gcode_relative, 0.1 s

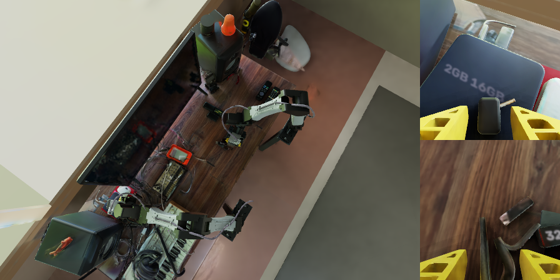R 239 -34 19, -14 63 -77, 98 20 -1, 40. L 550 571 88, 69 32 -65, 42 -91 0, 32. Camera 221 236 1251, 11 -17 -98, -83 -55 0

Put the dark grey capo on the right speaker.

T1 G91 G1 X0.0 Y0.0 Z0.0 A0.0 B0.0 C0.0 S39.4
T2 G91 G1 X-8.8 Y-4.4 Z10.5 A0.1 B-0.1 C-0.3 S32.5
